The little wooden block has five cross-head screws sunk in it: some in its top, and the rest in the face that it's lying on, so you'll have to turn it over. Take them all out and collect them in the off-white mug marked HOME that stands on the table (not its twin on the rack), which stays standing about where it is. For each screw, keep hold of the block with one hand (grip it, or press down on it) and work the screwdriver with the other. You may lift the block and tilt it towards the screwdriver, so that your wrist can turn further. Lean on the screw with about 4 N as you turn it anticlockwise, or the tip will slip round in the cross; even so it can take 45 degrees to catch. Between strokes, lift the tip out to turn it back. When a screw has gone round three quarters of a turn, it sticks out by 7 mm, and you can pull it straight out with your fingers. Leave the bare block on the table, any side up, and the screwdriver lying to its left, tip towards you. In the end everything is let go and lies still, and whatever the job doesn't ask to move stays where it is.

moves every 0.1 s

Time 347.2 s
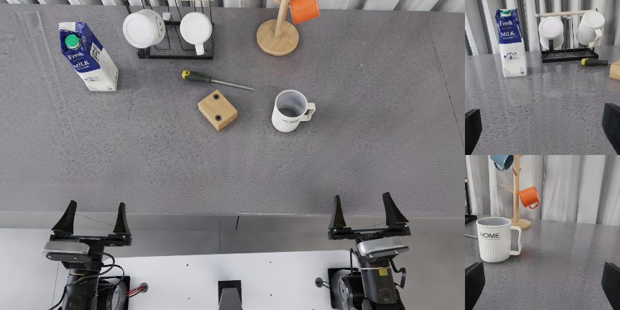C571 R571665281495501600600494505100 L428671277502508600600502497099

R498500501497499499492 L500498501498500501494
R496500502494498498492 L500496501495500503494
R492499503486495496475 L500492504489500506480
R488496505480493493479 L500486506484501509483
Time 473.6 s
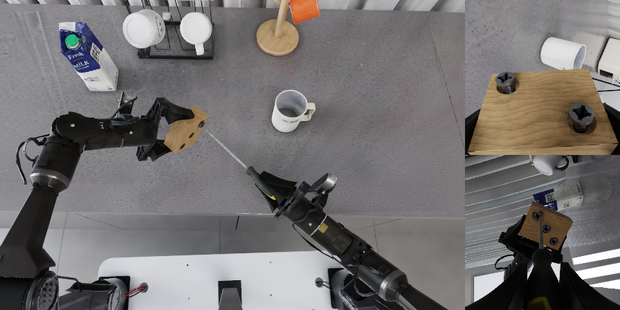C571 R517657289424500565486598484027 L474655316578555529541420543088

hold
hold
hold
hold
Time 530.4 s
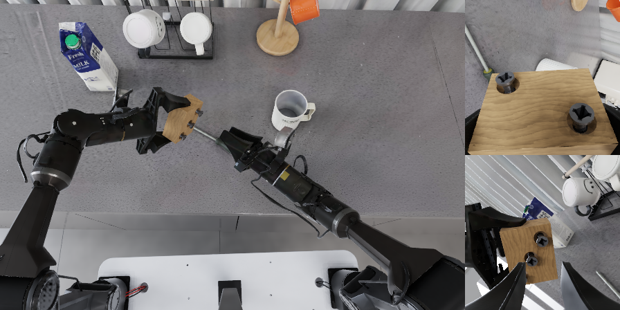C571 R500654314423500564545572553030 L475654321574556537538420546088

R498497501 L532500482500510500490
R498498501 L522499487500507500490
R498498501 L514499492500504500490
R498498501 L510500494500503500490
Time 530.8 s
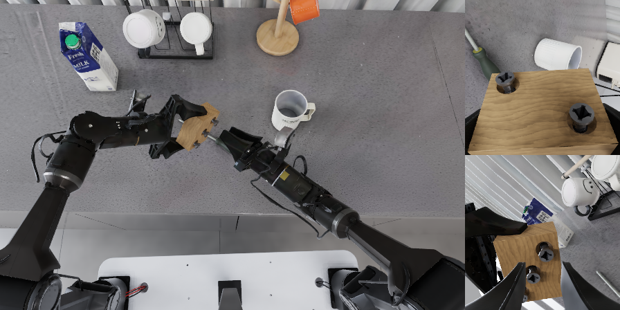C571 R500654314424501565545572553030 L481654317576556531541420543088

R498498501 L506499497
R498498501 L504499498
R499498500 L503499499
R499499500 L503499499
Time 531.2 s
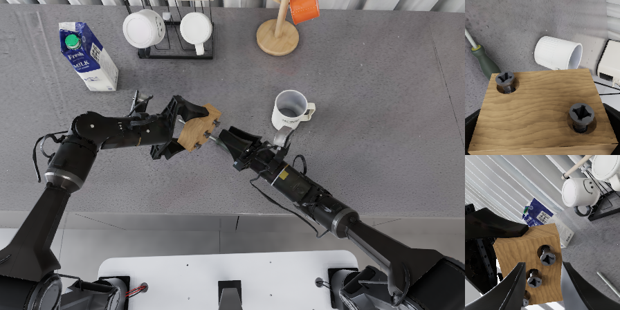C571 R499653314424501565545572553030 L482654317577556531542420543088

L503499499
L503499499
L503499499
L502499500
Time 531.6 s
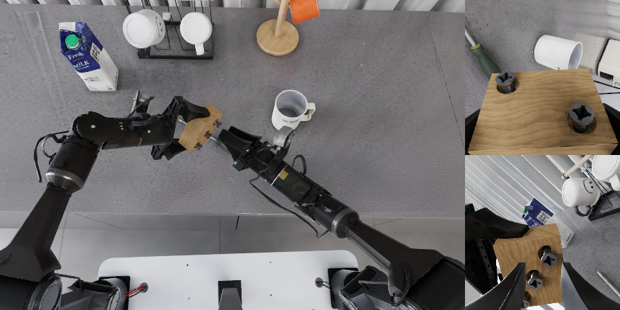C571 R499653314424501565545572552030 L483654317577556530542420543088

hold
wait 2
R497499503501500501500
R495499507502500502500
R490499512503501503500
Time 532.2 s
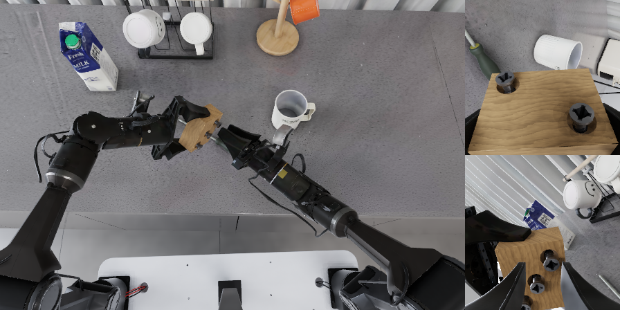C571 R498652315424499565545572553030 L483654317577556531542420543088

R486500516503501504500
R486501515503501504500
R489500512503500504500
R492500508502500503500
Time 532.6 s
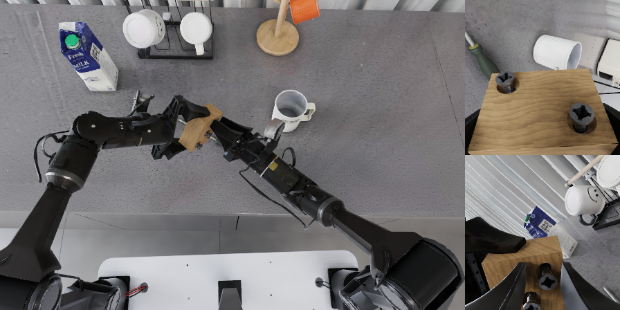C571 R494653320425496566544572554030 L483653317577556531542420543088

R494499505
R496499502501500501495
R498500501501500501495
R499500500501499501492
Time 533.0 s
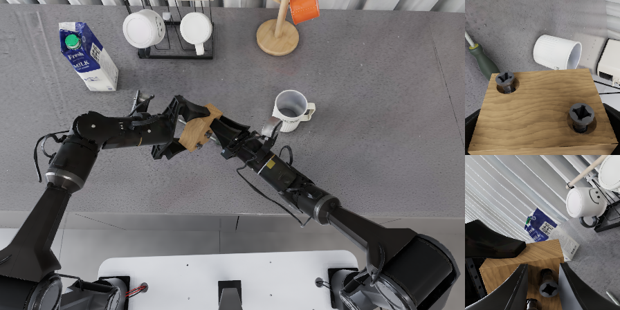C571 R493653321425495566543572554024 L483653317577556531542420543088

R499501500501499501492
R499500500501499501492
R499500499501499501492
R499500499501499501493
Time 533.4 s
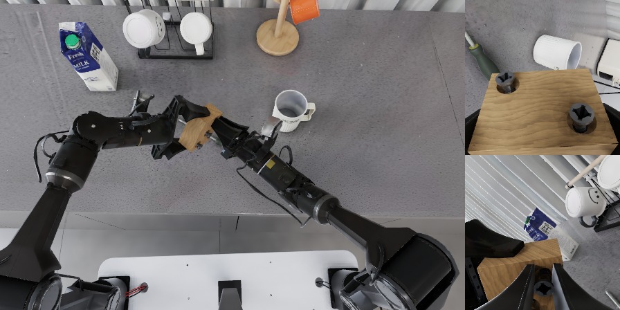C571 R493653321425495566543572554015 L483653317577556531542420543088

R498499499501499501494
R498499499501499501495
R499499499501499501495
R499499499501499501506
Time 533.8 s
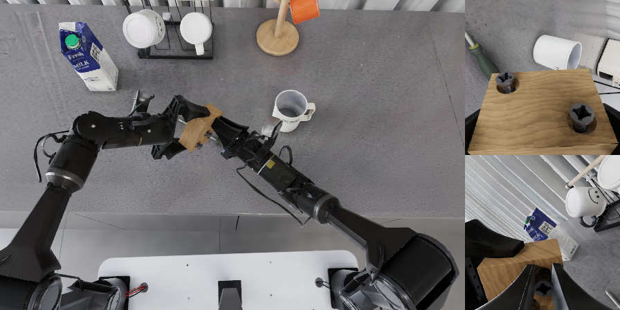C571 R493653321425495566543572554014 L483653317577556531542420543088

hold
hold
hold
R500500498
R502500497
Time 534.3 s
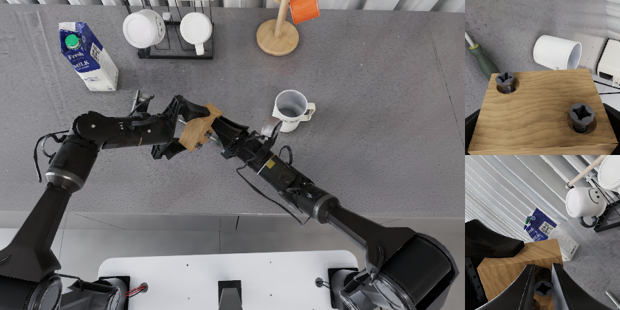C571 R493653321425495566543572554014 L483653317577556531542420543088

R505500494
R507501491
R510502488
R513502485
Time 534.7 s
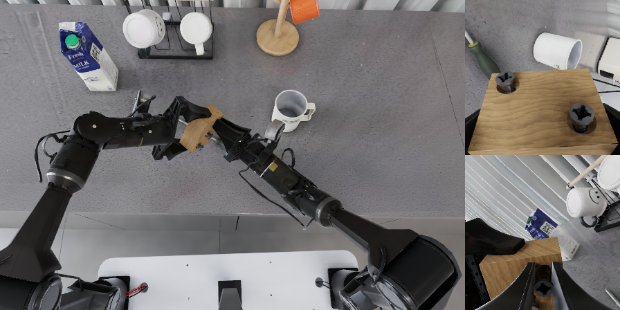C571 R495653319425494566542572555014 L483653316577556530542420542088

R515503484 L498501501
R516503483
R517502485
R517502486
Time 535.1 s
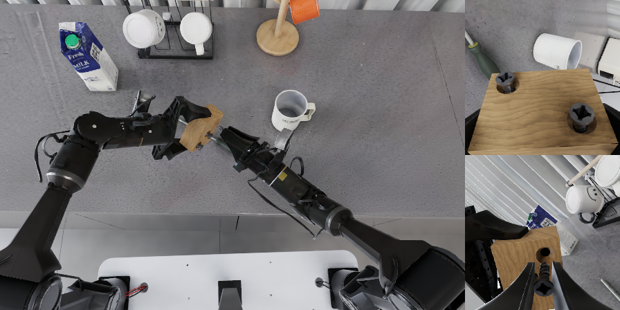C571 R500654314425494566542572555014 L483653317577556530542420542088

R514501488
R511502490
R507502494
R505502497
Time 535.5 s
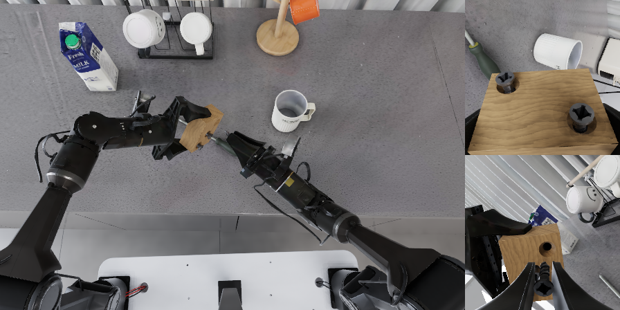C571 R502654312425493566542572556014 L483654317577556530542420543088

R503502498
R503502499
R503502499
R503503499
R503503499
R503502499
R503503499
R503503499
R503503499
R503503499
R503503499
R505505505498502497500
R506506512497505494500
R510510529495509487500
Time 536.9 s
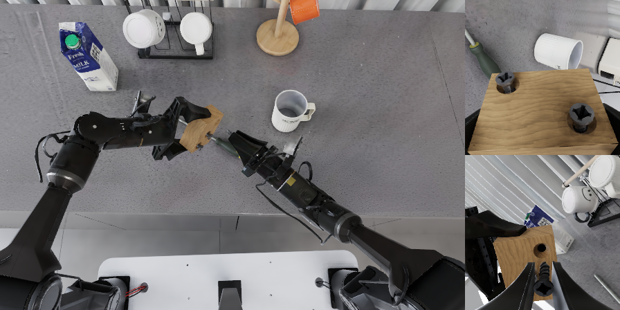C571 R504655313426497567545571553014 L483654316577556530542420542088

R514512544493514482500
R522514559490518476500
R527519566486520472500
R533523563481519471500
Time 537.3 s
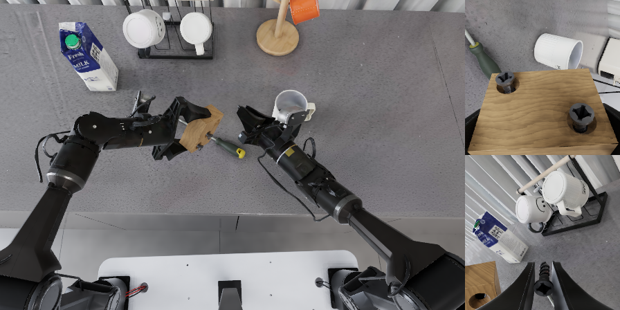C571 R510657331441519579570561537014 L483654316577556530542420543088

R537524555478517471500
R540521541475514473500
R542518531474512474500
R541514517472508477500
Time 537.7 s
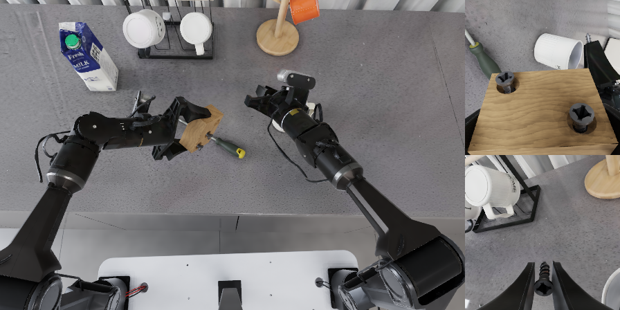C571 R521662346465552577589544511014 L483654316577556530542420543088

R540511507471506479500
R538507495470502481500
R536504486470500483500
R529503480473498487500
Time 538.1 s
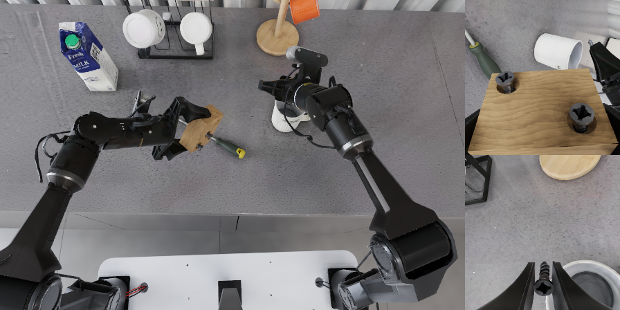C571 R533662348479577560596528498014 L483654316577556530542420543088

R523502478477498490500
R516502479482498493500
R512502481486498494500
R509503484489498496500
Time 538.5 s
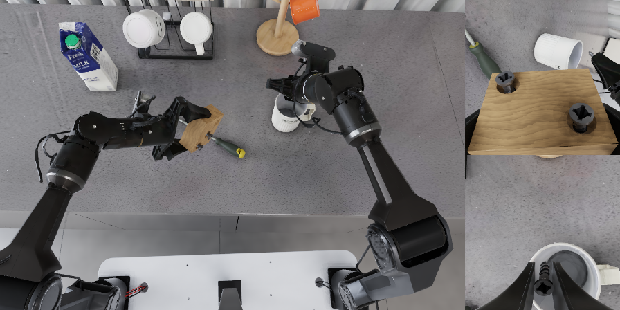C571 R537661345483586548598521496014 L483654316577556530542420543088

R507503486491498496500
R506504488492499497500
R505504489493499497500
R504504490494499498500
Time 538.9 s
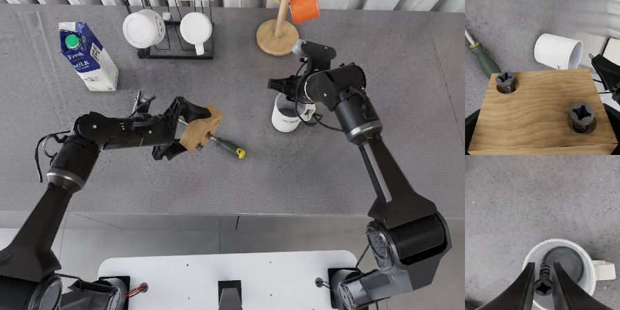C571 R538661344484587546598520497014 L483654316577556530542420543088

R504504490495499498500
R504504490495500498500
R504504490495500498500
R504504490495500498500
R504504490495500498500
R504504490495500498500
R504504490495500498500
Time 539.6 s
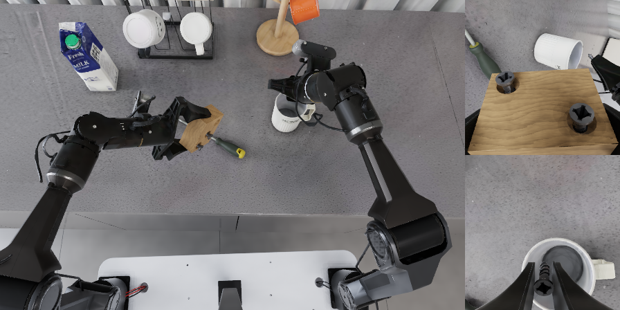C571 R538661344484588545598520497014 L483654316577556530542420543088

R503504491495500498500
R502502493496500499500
R502501496
R501499498
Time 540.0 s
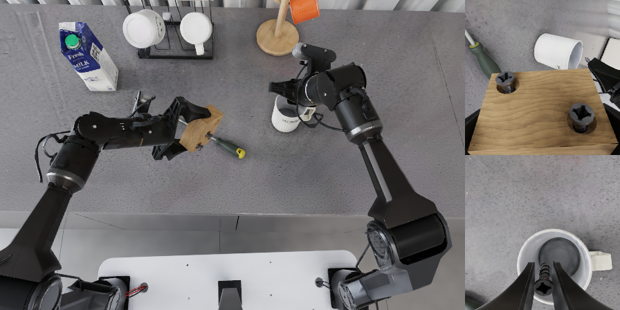C571 R538662342485590542598518496014 L483654316577556530542420543088

R501499498
R501499498
hold
hold
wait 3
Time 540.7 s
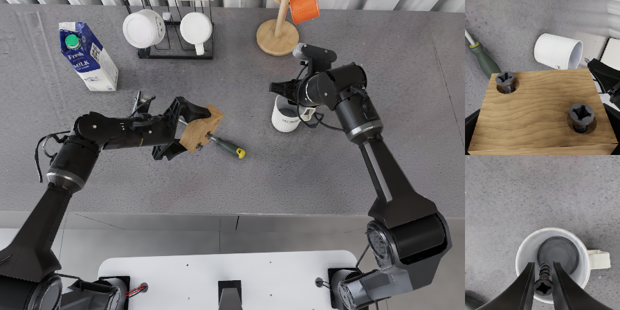C571 R539662342485590541598518496014 L483654316577556530542420542088

hold
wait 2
R499507503499500500500
R499515505498500499500
R499530510497500499500
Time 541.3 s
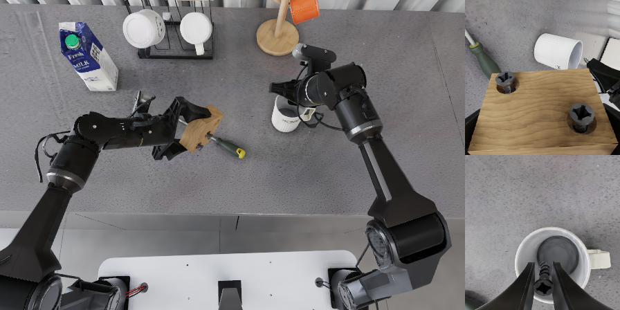C571 R539663342485590540598518496014 L483654316577556530542420542088

R499544514495500498500
R499544513496500498500
R498537510497500499500
R499524507
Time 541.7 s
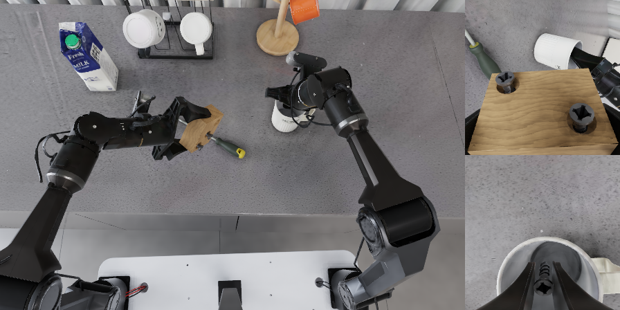C571 R538675345487592536599516495014 L483654316577556530542420542088

R499516505
R499511503500500500514
R499509502500500500506
R500507501
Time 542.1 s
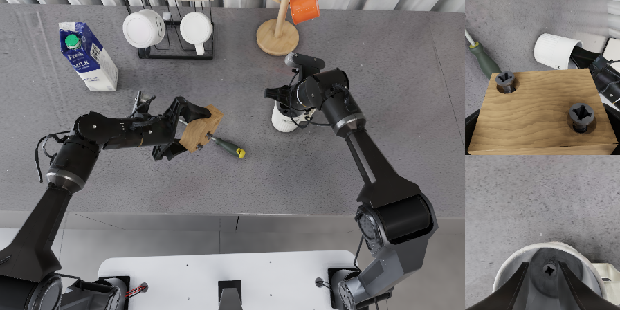C571 R538676346487592537599516495022 L483654316577556530542420542088

R500507501
R500507500
R500507500
R500507500
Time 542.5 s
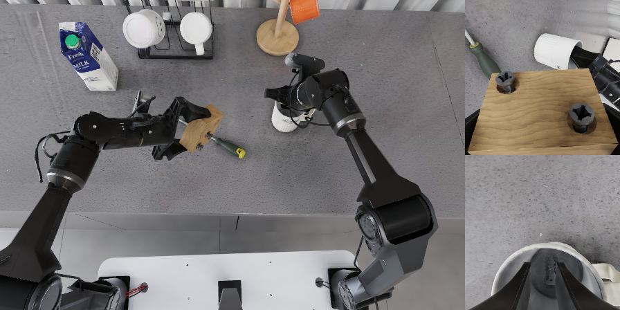C571 R538677346487592537599516495020 L483654316577556530542420542088

R500506500
R499506501
R499505501
R499504501
R499504500
R499503500
R500503501
R499503500
R499503500
R499504500
R500503500
R499503500
R499503500
R500496498
R500489496
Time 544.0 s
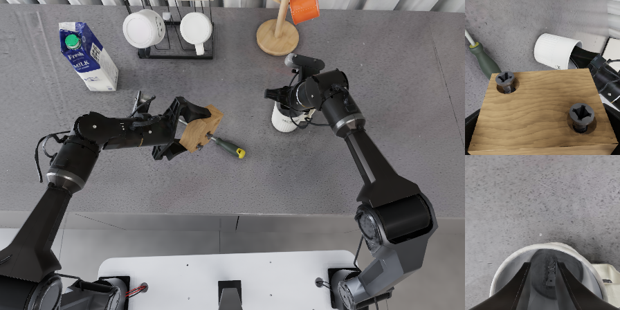C571 R538677346487592536599516495020 L483654316577556530542420542088

R495470493506501502500
R490453490512501504500
R474459495521501509504
R460476502527500512500
